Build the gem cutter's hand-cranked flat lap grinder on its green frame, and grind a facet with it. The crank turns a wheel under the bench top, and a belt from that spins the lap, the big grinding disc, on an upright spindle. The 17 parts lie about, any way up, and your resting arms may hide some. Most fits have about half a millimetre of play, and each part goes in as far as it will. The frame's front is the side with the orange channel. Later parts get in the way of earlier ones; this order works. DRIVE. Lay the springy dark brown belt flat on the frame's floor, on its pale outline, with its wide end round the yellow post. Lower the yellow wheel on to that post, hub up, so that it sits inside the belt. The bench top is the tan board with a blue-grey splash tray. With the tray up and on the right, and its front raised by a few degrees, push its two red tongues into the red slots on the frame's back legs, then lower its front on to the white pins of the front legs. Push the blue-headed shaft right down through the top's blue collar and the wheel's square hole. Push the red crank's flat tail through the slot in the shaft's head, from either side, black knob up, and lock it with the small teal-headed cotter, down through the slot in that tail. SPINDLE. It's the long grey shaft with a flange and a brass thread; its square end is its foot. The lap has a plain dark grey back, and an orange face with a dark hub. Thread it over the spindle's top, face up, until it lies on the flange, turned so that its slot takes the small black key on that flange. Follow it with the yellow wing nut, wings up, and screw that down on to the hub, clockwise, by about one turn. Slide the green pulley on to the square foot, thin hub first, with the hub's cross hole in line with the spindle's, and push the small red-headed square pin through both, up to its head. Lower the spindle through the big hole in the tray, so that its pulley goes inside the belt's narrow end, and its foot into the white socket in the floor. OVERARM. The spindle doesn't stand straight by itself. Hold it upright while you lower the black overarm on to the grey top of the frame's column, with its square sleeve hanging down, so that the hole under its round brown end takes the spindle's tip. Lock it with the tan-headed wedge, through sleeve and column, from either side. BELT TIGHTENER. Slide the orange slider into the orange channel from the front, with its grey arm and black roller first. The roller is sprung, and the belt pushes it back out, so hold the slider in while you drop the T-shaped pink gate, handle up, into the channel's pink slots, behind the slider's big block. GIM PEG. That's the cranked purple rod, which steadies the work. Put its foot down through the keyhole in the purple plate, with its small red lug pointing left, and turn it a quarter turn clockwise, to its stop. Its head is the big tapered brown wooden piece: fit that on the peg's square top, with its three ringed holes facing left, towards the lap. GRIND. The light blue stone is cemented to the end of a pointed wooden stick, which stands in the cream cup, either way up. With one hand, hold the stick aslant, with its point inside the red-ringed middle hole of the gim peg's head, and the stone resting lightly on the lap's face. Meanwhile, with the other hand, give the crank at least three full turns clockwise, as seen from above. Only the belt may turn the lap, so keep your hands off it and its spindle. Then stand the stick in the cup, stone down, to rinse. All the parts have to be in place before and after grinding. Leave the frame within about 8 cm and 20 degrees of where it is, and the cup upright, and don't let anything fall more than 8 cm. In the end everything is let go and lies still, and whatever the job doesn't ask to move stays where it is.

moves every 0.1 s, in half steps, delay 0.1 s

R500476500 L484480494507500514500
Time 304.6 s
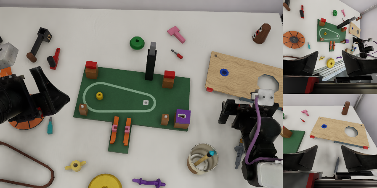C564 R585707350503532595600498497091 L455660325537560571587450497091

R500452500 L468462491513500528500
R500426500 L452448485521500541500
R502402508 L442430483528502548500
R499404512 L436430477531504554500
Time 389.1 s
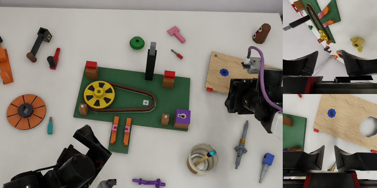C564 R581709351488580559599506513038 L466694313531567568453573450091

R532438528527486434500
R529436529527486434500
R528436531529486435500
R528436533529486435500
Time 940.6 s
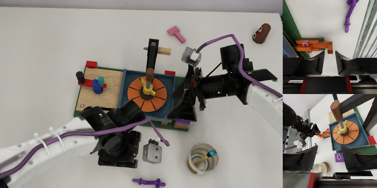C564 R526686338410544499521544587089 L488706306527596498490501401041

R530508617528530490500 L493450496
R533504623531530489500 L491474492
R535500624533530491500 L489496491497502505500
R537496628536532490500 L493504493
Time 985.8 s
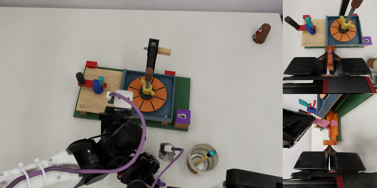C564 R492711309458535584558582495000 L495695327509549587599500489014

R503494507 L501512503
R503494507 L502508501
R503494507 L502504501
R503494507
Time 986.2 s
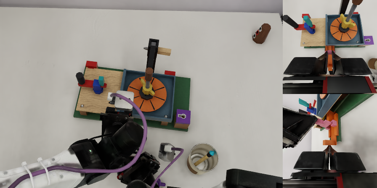C564 R492711309458535584558582495000 L495697327509550586599501489014

R503494507
R503494507
R503494507 L500504500
R503494507 L498508499501500498490
R503494507 L498514499
R503494507 L498520499
R503494507 L500514500
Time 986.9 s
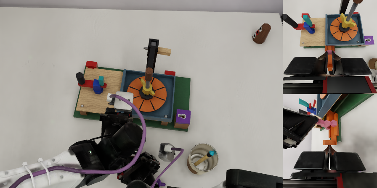C564 R492711309458535584558582495000 L495698327509549587599500489014

R503494507 L500518500
R503494507 L500520500
R503494507 L499518497
R503494507 L499520497
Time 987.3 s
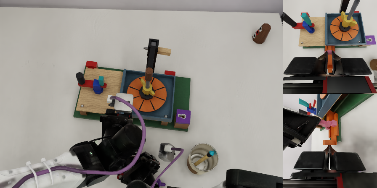C564 R492711309458535584558582495000 L495700327509549587599501489014

R503494507 L499518497
R503494507 L499516497
R503494507 L499512497
R503494507 L499512497
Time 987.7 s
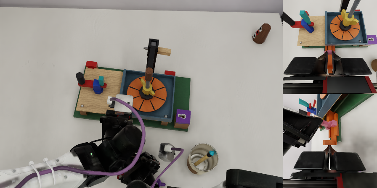C564 R492711309458535584558582495000 L495701327509548587599500489014

R503494507 L499512497
R503494507 L500500500500500500490
R503494507
R503494507
R503494507
R503494507 L500500500500500500524
R503494507 L500500500500500500524
R503494507 L500500500500500500522
R503494507
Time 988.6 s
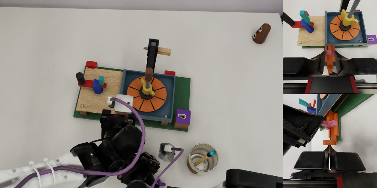C564 R492711309458535584558582495000 L495701327509548587599500489035

R503494507
R503494507
R503494507
R503494507 L501498496
R503494507 L500498493
R503494507 L500498493
R503494507 L499498494
R503494507 L498498496
R503494507 L498496496
R503494507 L498498496
R503494507 L498498496
R503494507 L498498496
R503494507 L498498496
R503494507 L497498498
R503494507 L497498498
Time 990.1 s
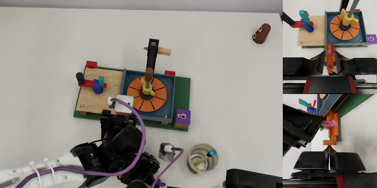C564 R492711309458535584558582495000 L495701327509548587599501489036

R503494507 L497496501
R503494507 L497496501
R503494507 L500496500
R503494507 L500496500
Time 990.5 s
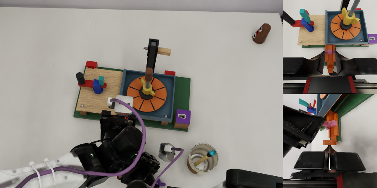C564 R492711309458535584558582495000 L494702327508549587599501490036

R503494507 L502494501
R503494507 L502494501
R503494507 L502496501
R503494507 L502494501
R503494507 L502496501
R503494507
R503494507
R503494507
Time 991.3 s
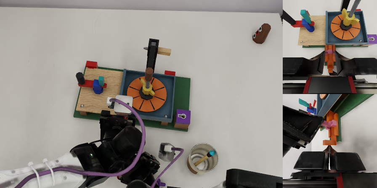C564 R492711309458535584558582495000 L494701327509548587599501490036

R503494507
R499494497502502501500
R498496489
R498496489
R496496485501500503500
R494498479
R492500476499496502500
R490500472497494501500
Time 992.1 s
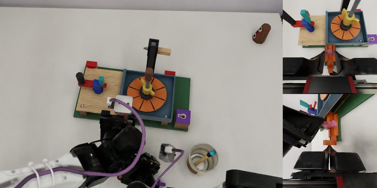C564 R492711309459534585558582495000 L494701327509548587599501490036

R486502467494492501500
R486504467494492501500
R488506468494492501500
R487506469494490498500
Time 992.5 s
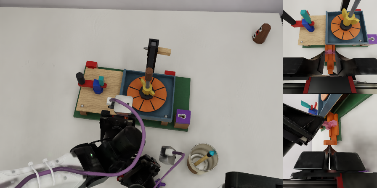C564 R492710308460533586556582495000 L494701327509548587599501490036

R486506471494490498500
R486508471494488498500
R486508471494488498500
R486508471494488498500
R486508474494488498500
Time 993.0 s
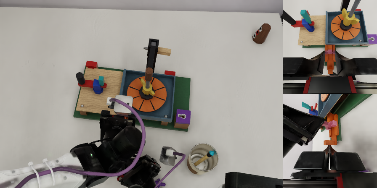C564 R492710308461533586556583494000 L494701327509548587599501490036

R487506477494490498500
R487504479494490498500
R487502484496490499500
R487496491496492502500
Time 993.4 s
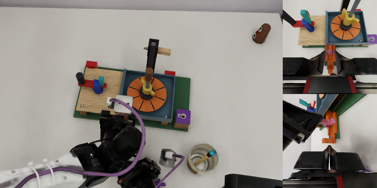C564 R492712306460535585559581494000 L494701327509548587599501490036

R487492494498494503500
R491492496
R494494498
R496496499
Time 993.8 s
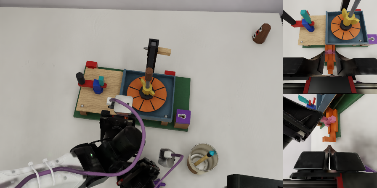C564 R491712305458536583558582495000 L494701327509548587599501490036

hold
hold
hold
hold
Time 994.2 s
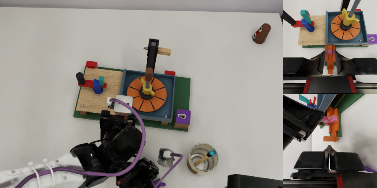C564 R491711305457536583557582495000 L494701327509548587599501490036

hold
R509488482 L498490482
R517474463 L495478461
R523448479506504487500 L473470453498502499509
R533432512510510478500 L445468453496500499509
R539432543513516466500 L417476462492498502507
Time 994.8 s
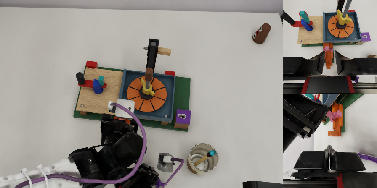C564 R490705299453535581556583497000 L496697322513547587599498486042

R543446555514516454500 L401500465487500506500
R550468558514516447500 L393520469482504509500
R553482557513514441500 L390534470478508512500
R549498542511510452500 L422536472481510514500
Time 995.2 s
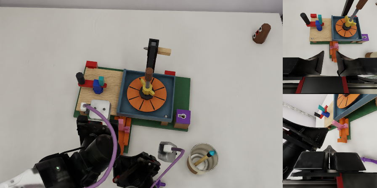C564 R492692306463535586567575499000 L481691319513547587599493489045

R546498543509510453500 L432542469479514513500
R545496544510510456500 L431552463477516513500
R544486556511512455500 L413562461474516514500
R537488546510510463500 L431548466478512512500
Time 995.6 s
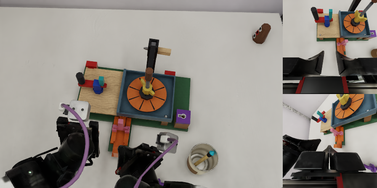C564 R495691311469538587577564499000 L471692317514551585599493488045

R540494551509510458500 L437542465472512510500
R543500555509510451500 L435544464460512509500
R543500555509510453500 L434546466460510509500
R545508566508512448500 L446514481455502506500
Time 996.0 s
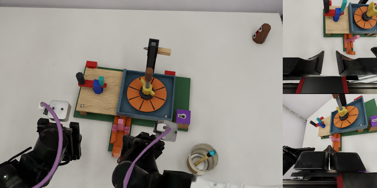C564 R498687317477538589585552500000 L459695315513558580599492490045

R547522570505512438500 L476482493453500502500
R548528575503512435500 L497456522452492499500
R549530574502512436500 L505452539455486499500
R548528561501510441500 L508468532458484501500
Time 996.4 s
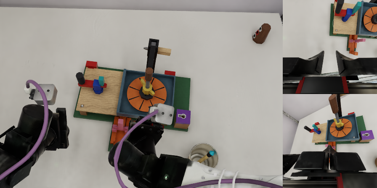C564 R503686327488539591594534497000 L454689319508570571600492497045

R550526562501510445500 L511474534464482500500
R549524567499510447500 L514472541468478501500
R552524573498510448500 L515474553470474502500
R541520554499510461500 L518484560473474504500
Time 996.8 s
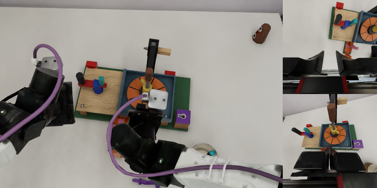C564 R509688337501541591599511494000 L459681331502580560600493507045

R528518533500506471500 L518492560477472506500
R514514514501504484500 L515498553478474507500
R511510509501504488500 L508502534483478508500
R509512511501506491500 L506508528486482507500
